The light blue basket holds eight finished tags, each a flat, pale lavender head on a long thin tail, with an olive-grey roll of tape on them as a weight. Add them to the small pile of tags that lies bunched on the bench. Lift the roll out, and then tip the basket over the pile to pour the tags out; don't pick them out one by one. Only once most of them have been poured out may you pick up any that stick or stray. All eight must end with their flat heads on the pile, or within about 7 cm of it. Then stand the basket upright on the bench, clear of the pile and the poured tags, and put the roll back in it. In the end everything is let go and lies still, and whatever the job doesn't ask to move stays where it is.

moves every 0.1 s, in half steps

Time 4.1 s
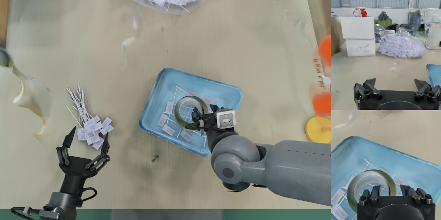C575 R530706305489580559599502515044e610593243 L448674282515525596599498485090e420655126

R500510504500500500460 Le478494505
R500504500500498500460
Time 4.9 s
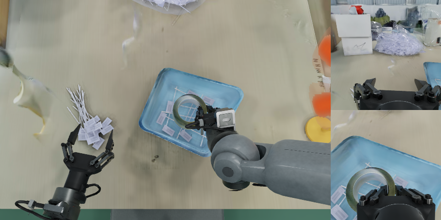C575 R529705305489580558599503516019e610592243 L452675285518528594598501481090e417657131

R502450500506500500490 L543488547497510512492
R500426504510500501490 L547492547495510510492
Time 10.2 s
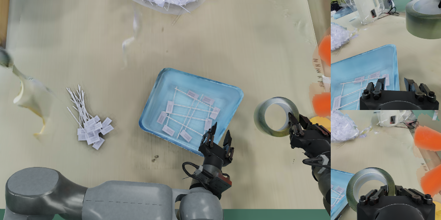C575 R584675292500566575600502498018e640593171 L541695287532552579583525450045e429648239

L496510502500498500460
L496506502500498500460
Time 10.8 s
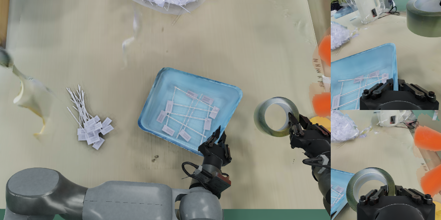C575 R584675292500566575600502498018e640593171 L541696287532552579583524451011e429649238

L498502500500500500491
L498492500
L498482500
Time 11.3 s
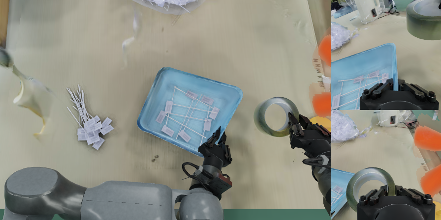C575 R584675292500566575600502498018e640593171 L540692286531553579583525450011e428648239

L502444506
L502460504
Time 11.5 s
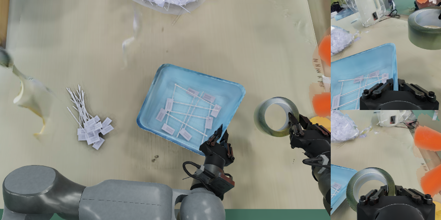C575 R584675292500566575600502498018e640593171 L541688286532553579583525450011e428647240

L500478502
L500488504
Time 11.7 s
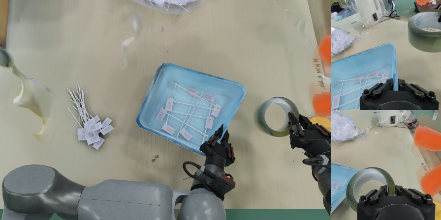C575 R584675292500566575600502498018e640593171 L541687286532552579583524450011e428647240

L500494504
L500494504
L500494504
L500494504
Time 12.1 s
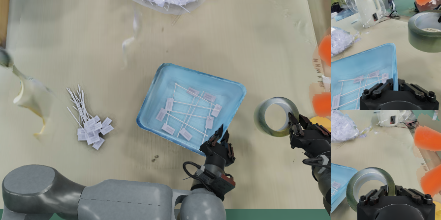C575 R584675292500566575600502498018e640593171 L541686286532552579583524450011e428647240

L498494504
L500496502
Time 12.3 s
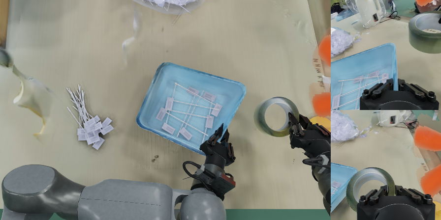C575 R584675292500566575600502498018e640593171 L541686287532552579583524451011e428647240

hold
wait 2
L490498501
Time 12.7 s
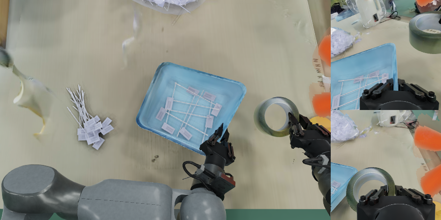C575 R584675292500566575600502498018e640593171 L540686287532552579583524451011e428647240

L480496501498498498491
L462490502497494492491
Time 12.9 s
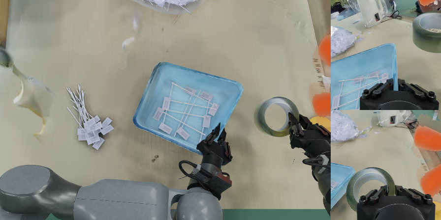C575 R584675292500566575600502498018e640593171 L537685287531552579584523452011e425646240

L450482499495490488491
L442474498493488482491
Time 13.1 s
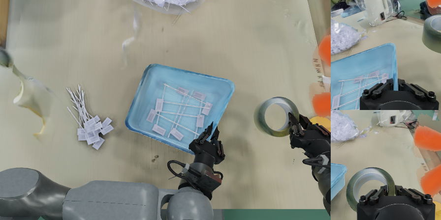C575 R584675292500566575600502498018e640593171 L533684288530552580586520454011e421646238

L444464500493488478491
L444458502494486476491
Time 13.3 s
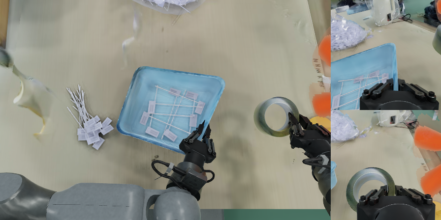C575 R584675292500566575600502498018e640593171 L525679288531551580591510459011e413645235

L448456503494486474491
L452454505494486470491
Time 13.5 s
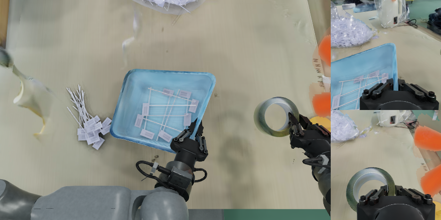C575 R584675292500566575600502498018e640593171 L521676289531550581593502463011e408644233

L449454507494484470491
L449452507494484468491e445506446
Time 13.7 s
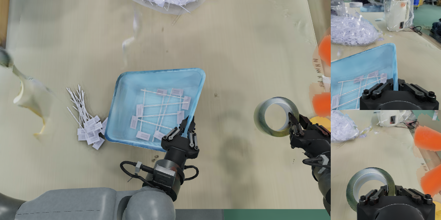C575 R584675292500566575600502498018e640593171 L514670290532548582595488470011e401643228

L451452507494484466491e446506440
L449456507496482464491
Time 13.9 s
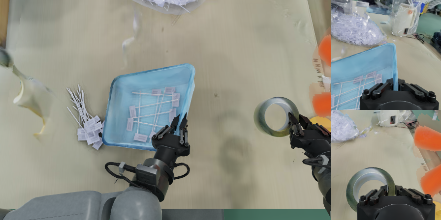C575 R584675292500566575600502498018e640593171 L510667291533546582594479474011e397644223

L451456507498484464491
L452464503498484466491
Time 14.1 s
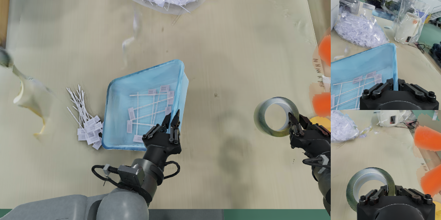C575 R584675292500566575600502498018e640593171 L503662292533541585591464482011e390643217

L452464505500484466491
L456470501500484464491
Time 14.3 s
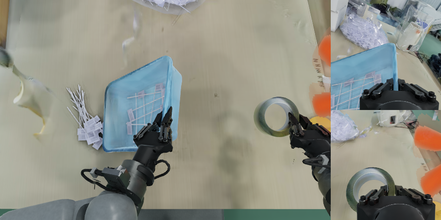C575 R584675292500566575600502498018e640593171 L498658293533537587587452487011e386641212

L454472503500484464491
L456476499502488466491
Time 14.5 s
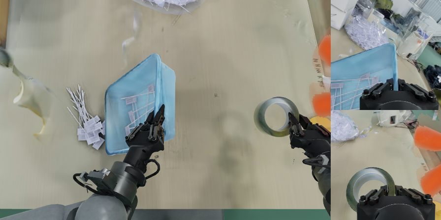C575 R584675292500566575600502498018e640593171 L494656293533532589580441491011e382640206

L454478497504490468491e464486436
L452480493502494470491e458474433
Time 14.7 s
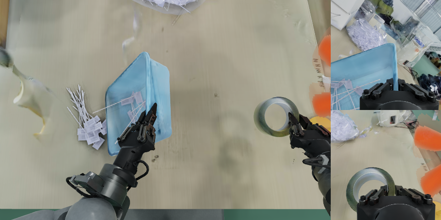C575 R584675292500566575600502498018e640593171 L489654292534527590573432492011e378637200

L450478491502498470491
L446472492504498472491
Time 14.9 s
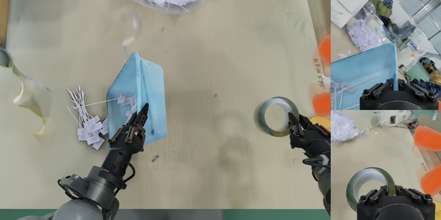C575 R584675292500566575600502498018e640593171 L484651292536522591565425492011e373632194

L444472492504498472491
L444472492504500472491
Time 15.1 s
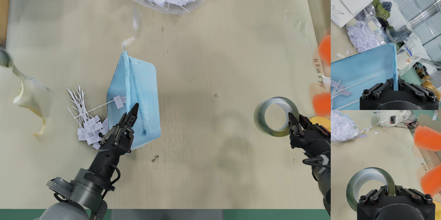C575 R584675292500566575600502498018e640593171 L478648291538517591557418491011e368626189

L440476492504500472491
L438480492504498472491e473444446
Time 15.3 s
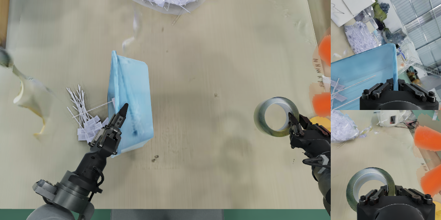C575 R584675292500566575600502498018e640593171 L474646290540512591549414490011e366620185

L436486492504498474491e479448453
L434486494504498474491
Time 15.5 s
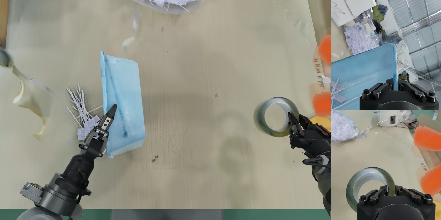C575 R584675292500566575600502498018e640593171 L469644289541507591540409489011e363615180

L434486494504498474491
L438484494504500474491
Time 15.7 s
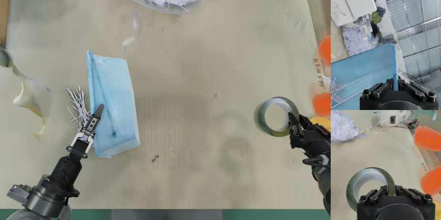C575 R584675292500566575600502498018e640593171 L461642288541500591528405487011e361607178

L444486494503500478491
L456490497503498486491
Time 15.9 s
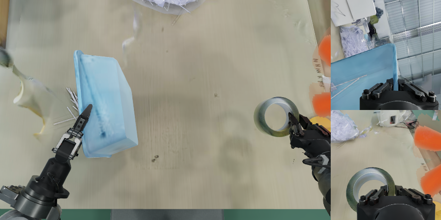C575 R584675292500566575600502498018e640593171 L456640288541495591521403486011e360602177

L468494496501498488491
L472494494501500488491
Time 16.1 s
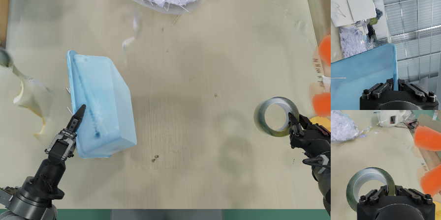C575 R584675292500566575600502498018e640593171 L453639287540493591516402486011e360599177

L474496496501500490491
L478498499501500492491
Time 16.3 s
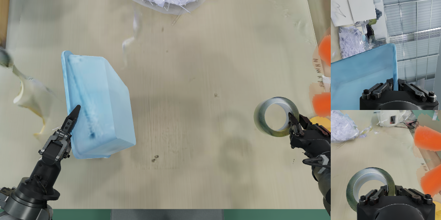C575 R584675292500566575600502498018e640593171 L451639287540491591512402485011e360597177

L482498497500500494491
L486500499500500496491
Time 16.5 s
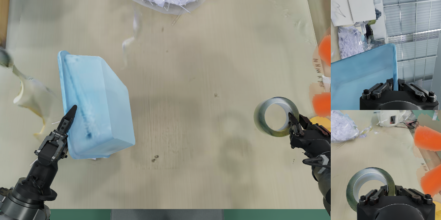C575 R584675292500566575600502498018e640593171 L449638287540490591510402485011e360596177

L488500499500500496491
L484498497500500494491
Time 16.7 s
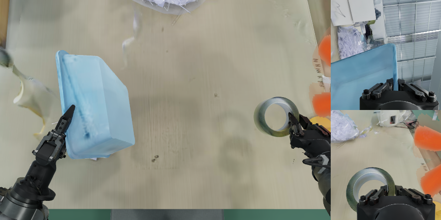C575 R584675292500566575600502498018e640593171 L448638287540489591508402485011e360595177

L484498497500500494491
L490502497
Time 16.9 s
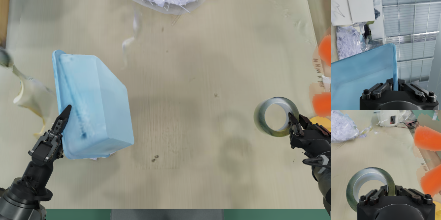C575 R584675292500566575600502498018e640593171 L447637287540488591506401484011e359594177

L496504498
L498506498
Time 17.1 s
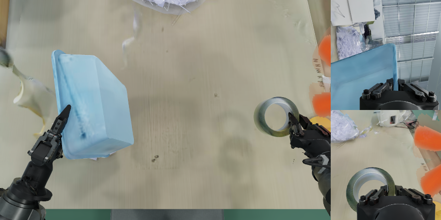C575 R584675292500566575600502498018e640593171 L447637287539488591506401484011e359594177

L498506498
L498504498
